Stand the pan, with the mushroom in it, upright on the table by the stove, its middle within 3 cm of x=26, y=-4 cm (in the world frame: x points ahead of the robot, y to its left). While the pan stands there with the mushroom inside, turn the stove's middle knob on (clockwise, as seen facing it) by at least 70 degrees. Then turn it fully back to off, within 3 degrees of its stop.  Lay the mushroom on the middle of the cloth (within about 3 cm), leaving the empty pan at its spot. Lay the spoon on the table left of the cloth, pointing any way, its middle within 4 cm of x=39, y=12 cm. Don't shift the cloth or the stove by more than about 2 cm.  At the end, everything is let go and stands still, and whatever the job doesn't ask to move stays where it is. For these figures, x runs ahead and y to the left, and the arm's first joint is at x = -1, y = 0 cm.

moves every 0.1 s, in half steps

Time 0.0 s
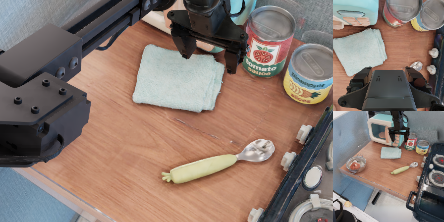C557 R516625350519598505415514550056

R500502484504512503500
R502506469509524505500
R500516441507546511492
R506520421506562517492
R507528410503568520489
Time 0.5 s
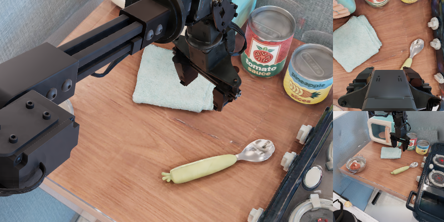C557 R514630338509600503435504576048

R508534408501572520492
R507550432500552514494
R506564455499532508500
R501554478499516504500
R502542488498506502500
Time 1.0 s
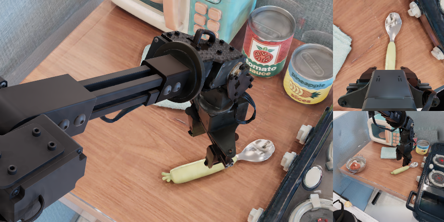C557 R514640327501600502462499593040

R503524496
R503514494
R504508498
R504508498
R503508496
R503508496
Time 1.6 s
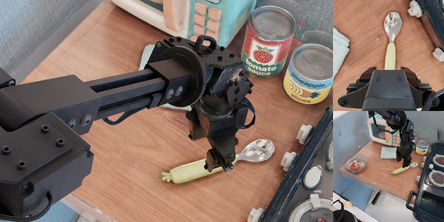C557 R514641326500600501463499593040

R502506498
R502504500
hold
hold
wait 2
R498514498498504500500
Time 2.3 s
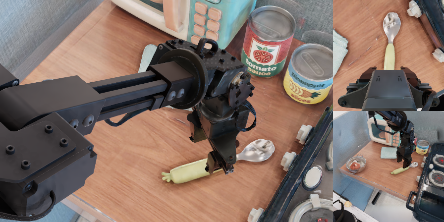C557 R515642326501600502464499593040

R498528496498508500500
R498538496498508500500
R498542496498506500500
R498536496
R498528498
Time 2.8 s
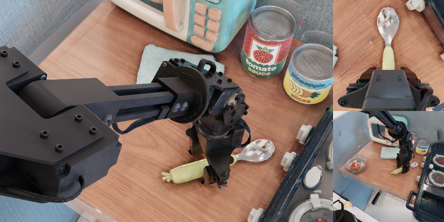C557 R514651326500600501469499595040

R500514500500500500460
R498506498500500500460
R500500498500498500476
R500500500498498500483
R500500500500498500483
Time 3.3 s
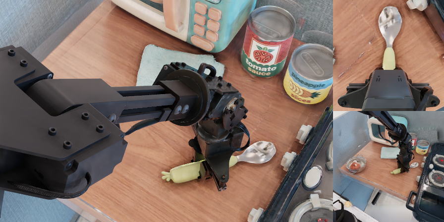C557 R514652326500600501469499595018

R498500500500500500483
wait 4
R503474506502498498490
R503448510501496496490
R476446535502478498490
R452448565503458496490
R429472590501442496490
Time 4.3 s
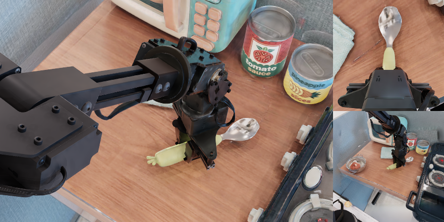C557 R507646332499600500455499589018

R418492599500434500490
R414498602498432500490
R414500600498434498490
R416496596500436498490
R419496593500438498490
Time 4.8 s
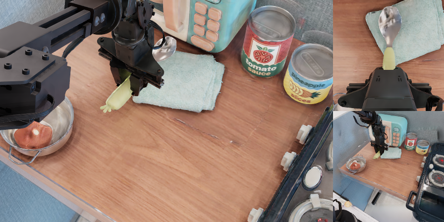C557 R488644356500600501415499552018

R442518568500458498490
R463540543502474498490
R484542516498486500490
R497534504
R501514504502496498516
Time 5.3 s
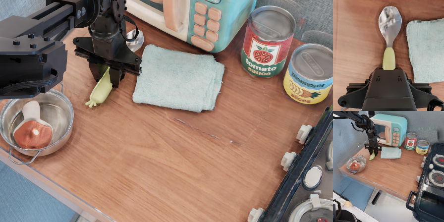C557 R481652362499600499408500539019

R501500504502498498516
R501498504500498500513
R501498506
hold
hold
hold
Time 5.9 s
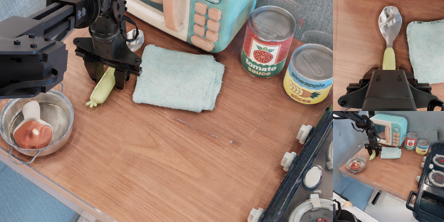C557 R481652362499600499408499538033

hold
hold
hold
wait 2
R501472504504500498500
R501446506
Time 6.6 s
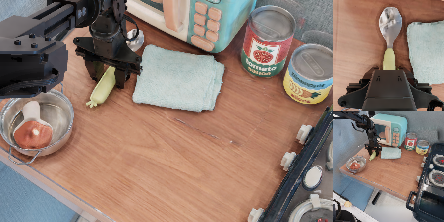C557 R481652362499600499407500538033

R501424504
R501402506506498497500
R483420478506468497500
R468442454504438498500
R453470435500426498492
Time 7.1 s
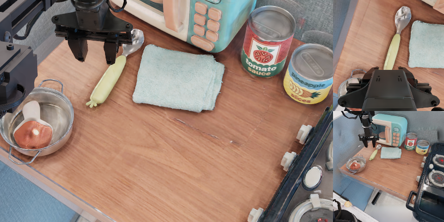C557 R479635359500600501401500515033

R447490432500420498492
R452500442500430498493
R461506451500444500500
R480520470500468500500
R490534483498490500500
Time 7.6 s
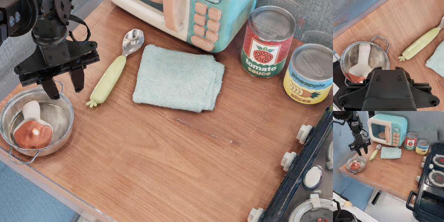C557 R469636347500600500408500460024

R497524490
R497510492
R499506494
R499506494
R499506494
R499506496
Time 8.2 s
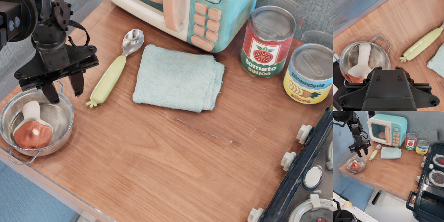C557 R469638346500600501409500459024

R499504496
hold
hold
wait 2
R500516500
R502530498
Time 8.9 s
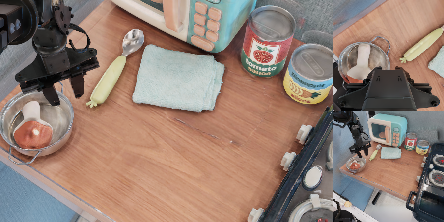C557 R469640346500600502409501459024

R501540496
R502542498
R502536498
R502528498
R502514500500502500477
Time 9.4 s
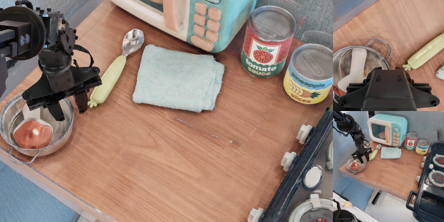C557 R469648346500600501409500459024

R502504498498502500477
R502498500500502500490
R502502500498502500490
R504500499500502500490
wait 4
R502478504
R503454508504502499490
R520434499504498499490
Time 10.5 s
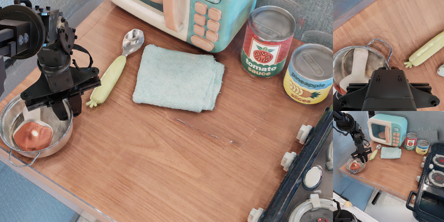C557 R468646345500600499409499458010

R537424491504492499491
R569448475504482499491
R598476461504474499491
R612490449502474500492
R612492447502474500492
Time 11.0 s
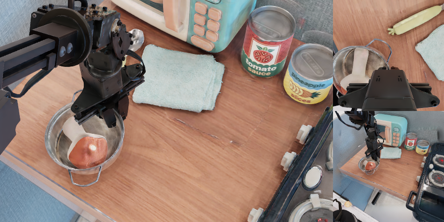C557 R484640338500600499424499435010

R613492451502476500492
R615494451500476500492
R601504457502480500492
R590510466504484499492
R552532479502494500492
